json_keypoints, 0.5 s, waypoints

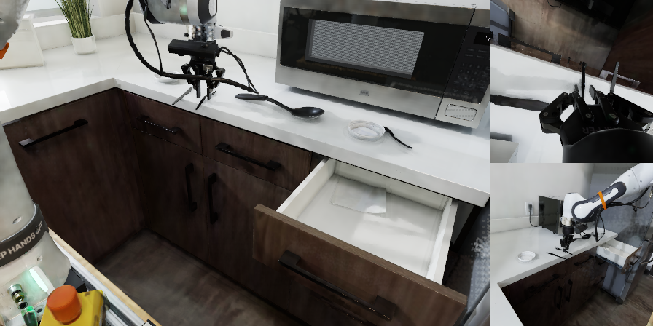R 638 192 20, -1 2 -100, -36 93 3, 32. Camera -54 -506 398, 67 51 -55, 62 -79 1
{"arm": {"points": [639.2, 188.9, 139.5, 647.1, 167.6, 18.9, 628.5, 216.1, 20.3]}}

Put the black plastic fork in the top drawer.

{"arm": {"points": [637.8, 191.0, 131.1, 640.9, 182.1, 11.0, 633.9, 201.2, 11.1]}}
